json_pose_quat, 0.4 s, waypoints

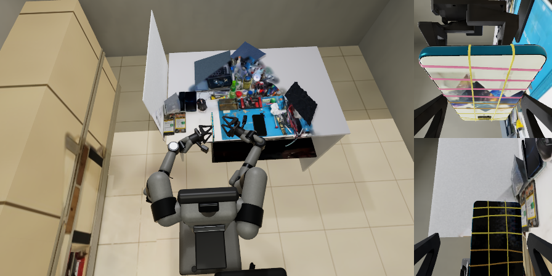R 532 -122 169, 65 76 2, 1 2 -100, 89. L 489 -42 151, 45 -89 -4, -2 3 -100, 76. Camera -158 4 1315, 46 -2 -89, -6 -100 -1
{"right": {"position": [0.532, -0.122, 0.169], "rotation": [0.668, -0.657, 0.247, -0.247], "gripper": 0.089}, "left": {"position": [0.489, -0.042, 0.151], "rotation": [0.158, -0.168, 0.700, -0.676], "gripper": 0.076}}

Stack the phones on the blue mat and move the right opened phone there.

{"right": {"position": [0.532, -0.118, 0.166], "rotation": [0.661, -0.664, 0.246, -0.250], "gripper": 0.090}, "left": {"position": [0.491, -0.044, 0.160], "rotation": [0.160, -0.162, 0.694, -0.682], "gripper": 0.034}}
